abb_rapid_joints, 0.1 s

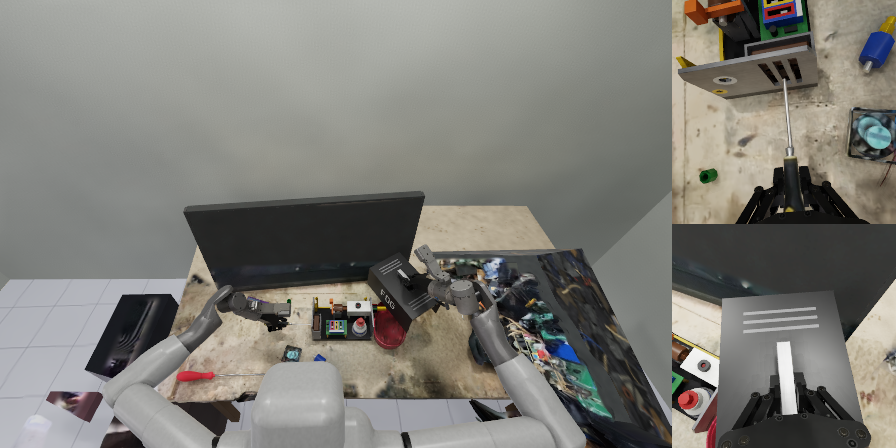R joints 100 84 -88 -106 84 50 13, 504 -306 269, 67 38 -63, 51 -86 2, 14. L joints -71 60 77 -101 -28 26 -59, 435 138 81, 13 -55 -83, -98 4 -17, 15. Camera -82 -40 1149, 70 -2 -72, -2 -100 1
T_ROB_R: MoveAbsJ [99.9,84.1,-88.0,-106.0,84.5,50.4,13.4], vmax, fine, tool0;
T_ROB_R: g_MoveTo 14.0;
T_ROB_L: MoveAbsJ [-71.0,60.1,76.8,-100.9,-27.7,26.2,-58.8], vmax, fine, tool0;
T_ROB_L: g_MoveTo 15.1;

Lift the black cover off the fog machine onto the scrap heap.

T_ROB_R: MoveAbsJ [98.5,85.9,-88.8,-107.0,89.7,49.2,4.1], vmax, fine, tool0;
T_ROB_R: g_MoveTo 0.0;
T_ROB_L: g_MoveTo 0.0;
